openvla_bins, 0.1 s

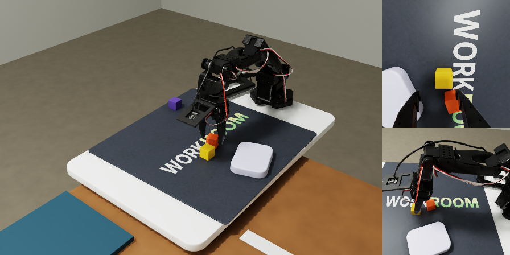R 40 18 998, -13 92 38, -78 -33 53, 39. Camera 606, 0 -84 -54

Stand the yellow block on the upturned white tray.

128 128 128 128 128 128 82
